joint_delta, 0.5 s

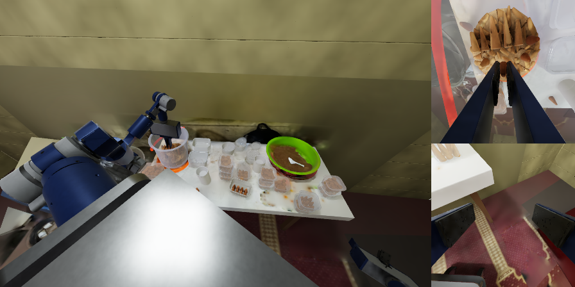R joints -102 78 101 -102 24 46 -13, 569 -379 24, 72 3 -69, 3 -100 -2, 86. L joints -101 -56 83 -102 -32 118 -28, 404 627 145, -4 6 -100, 47 -88 -7, 9. Torso joints 644. Base. Head 38 45. Camera 103 37 768, 55 44 -71, 62 -79 -1

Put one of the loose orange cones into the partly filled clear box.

L350512525443450681434496 B500500500 E500500
